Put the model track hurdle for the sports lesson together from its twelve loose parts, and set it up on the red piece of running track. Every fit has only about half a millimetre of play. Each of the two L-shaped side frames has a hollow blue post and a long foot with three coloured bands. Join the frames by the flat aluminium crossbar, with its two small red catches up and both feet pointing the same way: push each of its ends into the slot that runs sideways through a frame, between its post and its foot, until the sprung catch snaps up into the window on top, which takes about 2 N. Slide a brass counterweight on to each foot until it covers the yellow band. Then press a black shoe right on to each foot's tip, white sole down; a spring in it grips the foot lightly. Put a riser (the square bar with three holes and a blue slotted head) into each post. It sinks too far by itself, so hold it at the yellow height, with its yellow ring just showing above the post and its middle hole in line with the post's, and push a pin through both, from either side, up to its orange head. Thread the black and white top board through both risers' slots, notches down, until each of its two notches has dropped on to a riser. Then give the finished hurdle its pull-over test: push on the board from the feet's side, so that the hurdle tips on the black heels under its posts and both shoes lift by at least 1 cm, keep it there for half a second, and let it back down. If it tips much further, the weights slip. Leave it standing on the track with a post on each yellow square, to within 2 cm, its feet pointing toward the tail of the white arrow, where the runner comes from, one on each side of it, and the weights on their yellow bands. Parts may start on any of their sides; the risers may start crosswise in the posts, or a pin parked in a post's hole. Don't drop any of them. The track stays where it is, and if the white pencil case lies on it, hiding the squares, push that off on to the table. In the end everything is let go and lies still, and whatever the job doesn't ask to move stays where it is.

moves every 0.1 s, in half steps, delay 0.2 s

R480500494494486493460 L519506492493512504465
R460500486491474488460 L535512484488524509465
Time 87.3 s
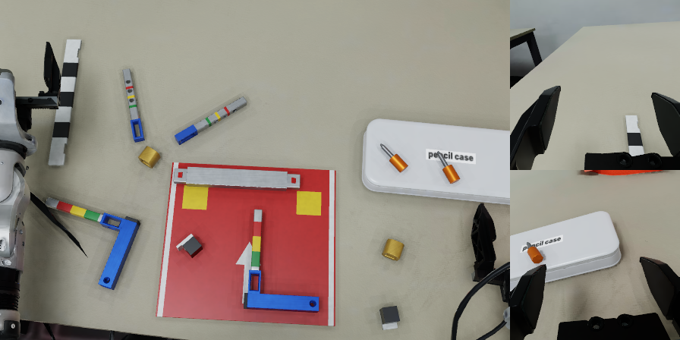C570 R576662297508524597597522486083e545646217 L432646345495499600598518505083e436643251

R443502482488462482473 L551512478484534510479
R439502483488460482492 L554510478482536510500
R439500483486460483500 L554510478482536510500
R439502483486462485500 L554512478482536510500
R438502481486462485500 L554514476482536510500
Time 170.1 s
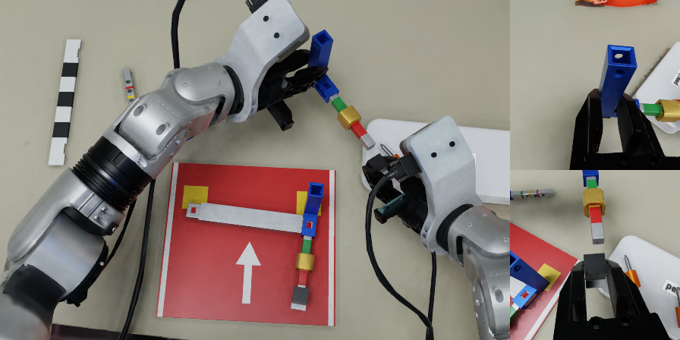C570 R533653310454553571585502553017e557632234 L523646334579541546551497414016e457625278

hold
hold
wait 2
R501498504
R500494508
R500496508
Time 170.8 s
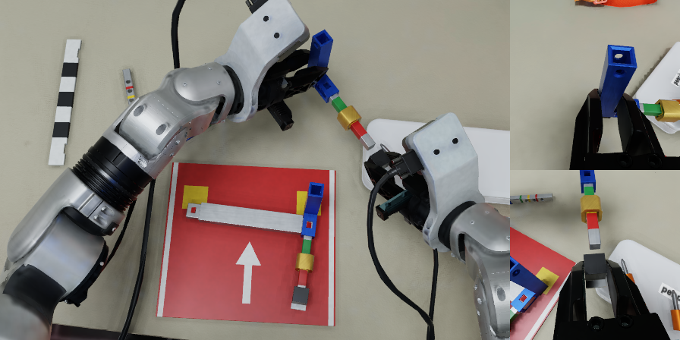C570 R533652310455552572585501553017e557632234 L523646334579541546551497414016e457625278

R497504503
R494508501
R493506504
R493504506
R492504508
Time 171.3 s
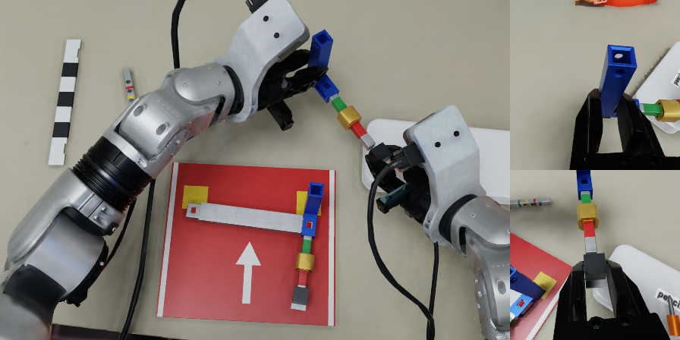C570 R533651312455552573585501552017e556631236 L523646334579541546551497414016e457625278

R493506506
R495506503
hold
hold
hold
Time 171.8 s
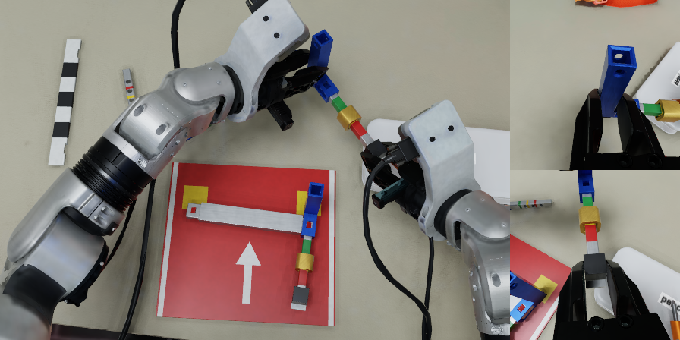C570 R532651313455552572585501553017e556631237 L523646334579541546551497414016e457625278

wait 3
R497500503500500502490
R495500507 L502500498
R494498510 L503500497
R494498508 L505498495500502498490
R492498508502498500490 L507500494
R492498508 L508500492
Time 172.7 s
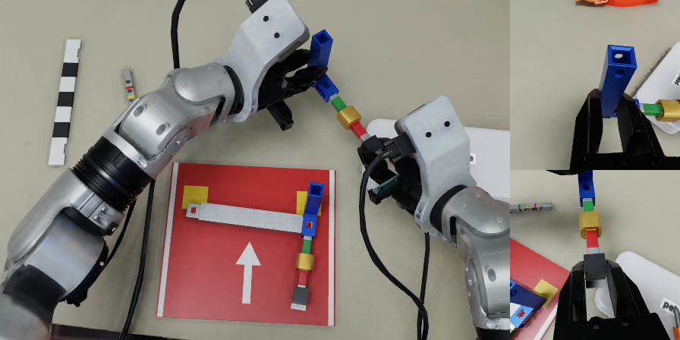C570 R531651314454552572585502552017e555632238 L523646334579541546551497414016e457625278

R493498506 L507500494498504498490
R495496503 L508498492
R497496503 L505498495500504498490
R500498500 L502496500502502500490
hold
